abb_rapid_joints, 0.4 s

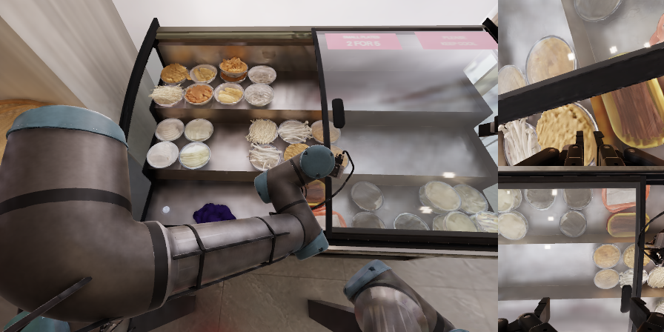R joints 44 -126 111 -94 -70 -42, 373 -467 492, 47 2 -89, 0 100 2, 88. L joints 23 -51 91 -150 -69 -135, 500 -204 129, 45 -16 -88, -83 28 -48, 14. Camera 115 -20 798, 49 4 -87, 4 -100 -2
T_ROB_R: MoveAbsJ [43.7,-126.0,111.1,-94.3,-69.8,-42.4], vmax, fine, tool0;
T_ROB_R: g_MoveTo 87.6;
T_ROB_L: MoveAbsJ [22.5,-50.7,90.7,-150.1,-68.7,-134.8], vmax, fine, tool0;
T_ROB_L: g_MoveTo 13.6;

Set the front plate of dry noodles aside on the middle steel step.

T_ROB_L: MoveAbsJ [26.8,-47.2,98.0,-164.6,-73.1,-123.5], vmax, fine, tool0;
T_ROB_L: g_MoveTo 13.5;
